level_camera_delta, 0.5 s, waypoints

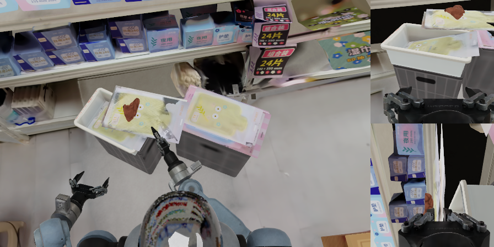R -133 1083 439, -52 0 85, -1 100 -1, 18. L -350 1114 263, 20 60 78, 97 -2 -23, 104. Camera 1676, 0 92 40, 100 0 0

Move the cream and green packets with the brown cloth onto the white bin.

R414501504497495500482
